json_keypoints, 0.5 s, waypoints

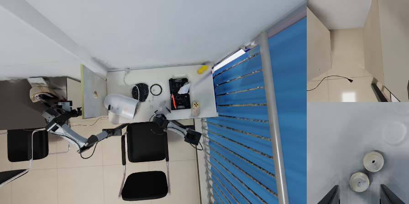R 152 -120 28, 26 20 -95, 59 -81 0, 38. L 274 566 319, 48 -1 -88, 0 -100 1, 98. Camera 249 -73 1207, 5 1 -100, -4 -100 -1
{"right": {"points": [120.9, -143.2, 141.7, 135.2, -96.4, 28.4, 169.2, -143.0, 28.1]}, "left": {"points": [215.6, 567.1, 424.2, 273.4, 506.9, 319.7, 273.7, 625.1, 318.6]}}

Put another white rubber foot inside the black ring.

{"right": {"points": [116.3, -144.6, 120.3, 131.9, -98.1, 7.0, 165.8, -145.5, 7.2]}}
